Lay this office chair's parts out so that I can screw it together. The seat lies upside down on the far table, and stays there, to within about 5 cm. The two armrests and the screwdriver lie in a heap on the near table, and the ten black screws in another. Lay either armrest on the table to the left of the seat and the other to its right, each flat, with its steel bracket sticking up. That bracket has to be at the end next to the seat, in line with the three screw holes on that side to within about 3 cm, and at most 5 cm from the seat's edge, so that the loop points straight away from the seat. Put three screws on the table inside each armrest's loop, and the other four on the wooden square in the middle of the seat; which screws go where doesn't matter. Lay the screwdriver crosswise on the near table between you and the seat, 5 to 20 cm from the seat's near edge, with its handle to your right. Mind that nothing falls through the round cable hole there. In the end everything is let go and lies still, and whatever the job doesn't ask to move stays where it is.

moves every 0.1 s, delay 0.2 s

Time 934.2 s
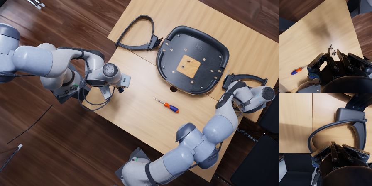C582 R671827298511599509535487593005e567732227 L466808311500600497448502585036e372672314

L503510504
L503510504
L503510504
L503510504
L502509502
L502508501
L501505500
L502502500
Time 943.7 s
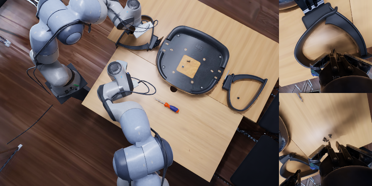C582 R471811316500600500415500448029e505684221 L492827409500600500423500437014e418687357

R510534493500501500505 L502521502
R511534493 L503518503
R509531495 L504513504501500499515
R506529497 L504509505501500499515
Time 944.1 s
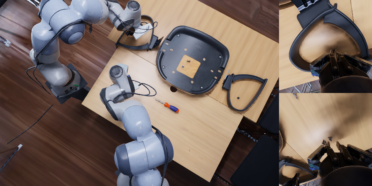C582 R472821314500600500415500448034e506686225 L491832408499600499423498437014e419689358

R504525499 L504506505501500499515
R503522500 L504505505501500498505
R503518500 L503497504
R502515501 L503489504
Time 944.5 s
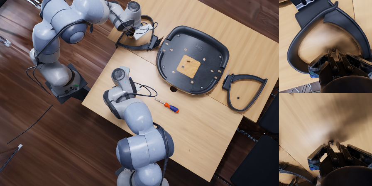C582 R473830313499600499415499448034e507689229 L491833408499600498423498437029e420689359

R502512502 L503471503
R502509502 L501455501
R503507503 L499445499
R503505503 L498442497
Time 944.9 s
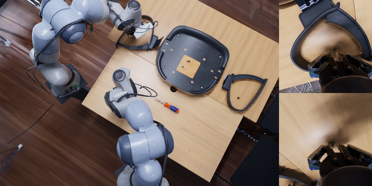C582 R473834312499600499415499448034e507691232 L492830410500600499423499437028e419688358

R503503503500500499467 L497454496
R503502504500500499467 L498467494
R503502503500500499468 L498484494
R503503502500500499478 L499495493
